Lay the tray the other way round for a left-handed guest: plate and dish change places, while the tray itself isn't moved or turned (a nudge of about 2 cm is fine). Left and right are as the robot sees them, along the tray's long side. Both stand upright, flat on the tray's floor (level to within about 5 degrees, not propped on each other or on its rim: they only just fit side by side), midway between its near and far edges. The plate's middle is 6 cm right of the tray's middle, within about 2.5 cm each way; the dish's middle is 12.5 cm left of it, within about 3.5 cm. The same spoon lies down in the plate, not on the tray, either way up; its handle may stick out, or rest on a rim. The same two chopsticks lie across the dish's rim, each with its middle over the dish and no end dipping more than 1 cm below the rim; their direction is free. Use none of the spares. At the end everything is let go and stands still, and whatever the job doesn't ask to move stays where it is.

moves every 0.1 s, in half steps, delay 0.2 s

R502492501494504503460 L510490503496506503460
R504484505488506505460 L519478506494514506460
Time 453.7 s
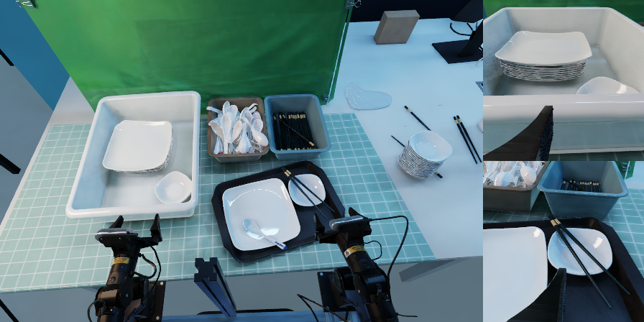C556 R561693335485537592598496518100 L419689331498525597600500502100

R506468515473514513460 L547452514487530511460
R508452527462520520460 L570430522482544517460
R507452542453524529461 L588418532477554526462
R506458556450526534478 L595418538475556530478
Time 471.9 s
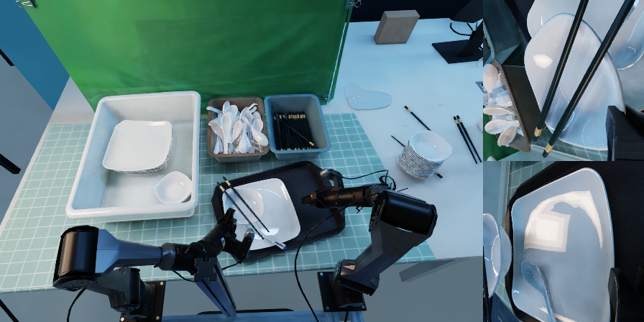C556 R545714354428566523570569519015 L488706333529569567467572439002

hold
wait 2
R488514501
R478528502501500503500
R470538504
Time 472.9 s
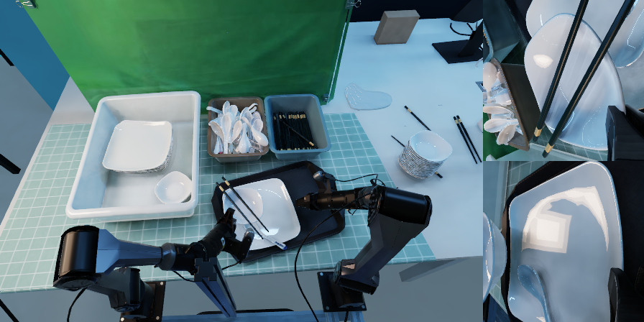C556 R540719354428565523569570520015 L488706333528569567467572439002

R484520505
R487518502
R488516501
R488516501
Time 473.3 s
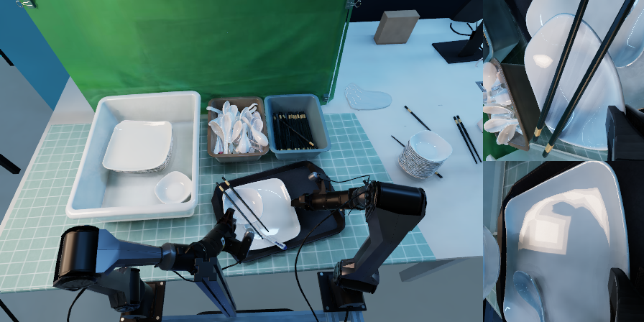C556 R537722356428565524569569520015 L488706333528569567467572439002

R487516502
R490514501
R496510500
R498508499
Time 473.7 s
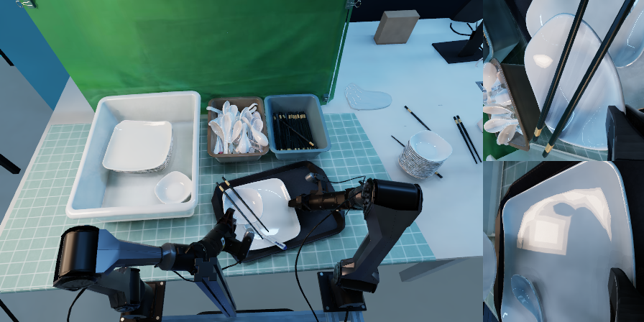C556 R535724356428565524569569520015 L488706333528569567467572439002

R501506498
R499506497
R499504497
R501504498
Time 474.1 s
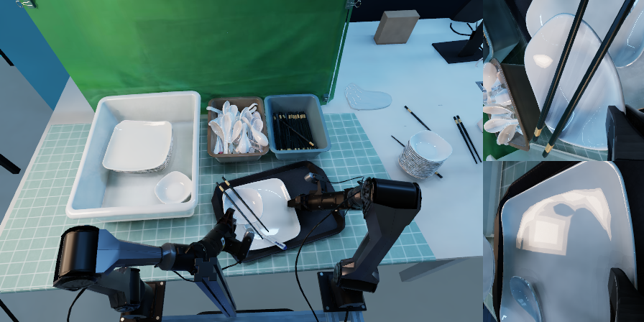C556 R535724356428565524569569520015 L488706333528569567467572439002

hold
hold
hold
hold
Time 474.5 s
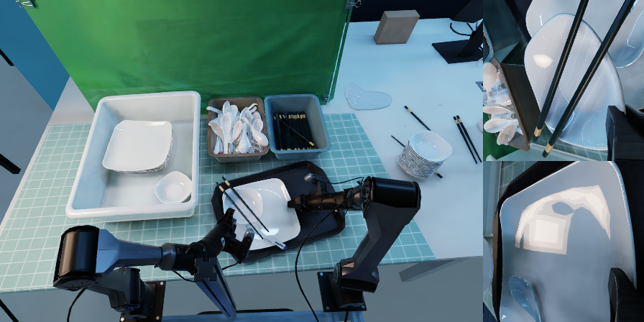C556 R535725356428565523569570519015 L488706333528569567467572439002

R500500500500498500485
R500500500500498500485
hold
hold
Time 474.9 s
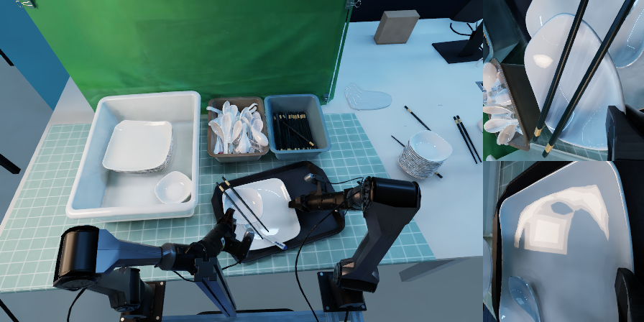C556 R535725356428565523569570519002 L488706333528569567467572439002

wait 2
R497486501
R496474500
R504452502
R512436507
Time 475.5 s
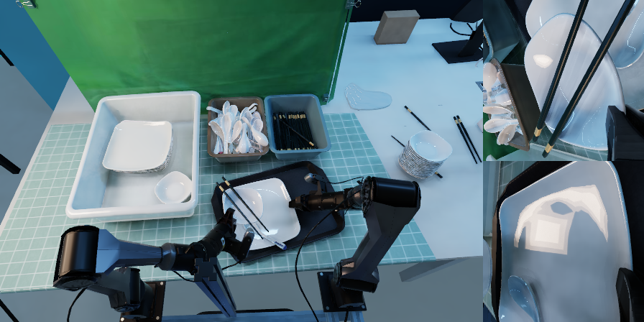C556 R535724356428566522569569519002 L488706333528569567467572439002

R536446517
R557462529501500507499
R552472526500500509499
R554478527500498509499
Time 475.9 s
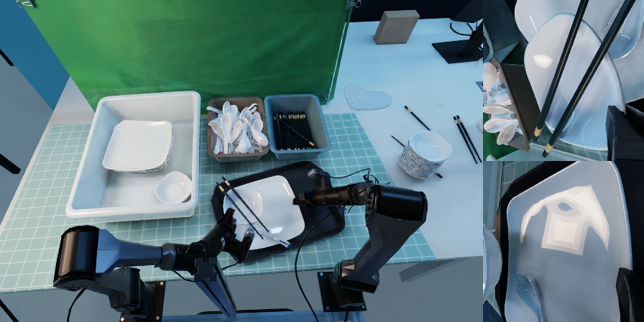C556 R541719358430568521571567522002 L488706333528569567467572439002

R558482527497498510499
R551484523497500510499
R548486521497500510499
R541486520499500511499
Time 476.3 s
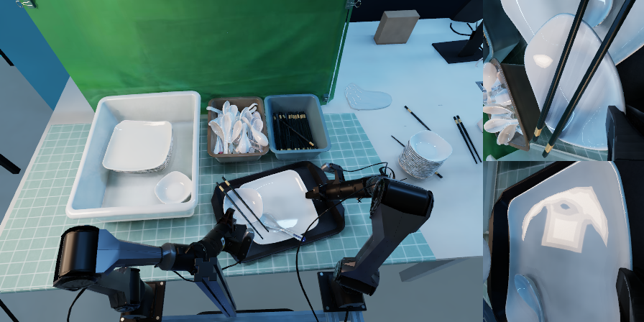C556 R552718363430568520571566523002 L488706333528569567467572439002

R536484517499500511499
R530484516499502511499
R515484510499502511499
R508488507497502510499
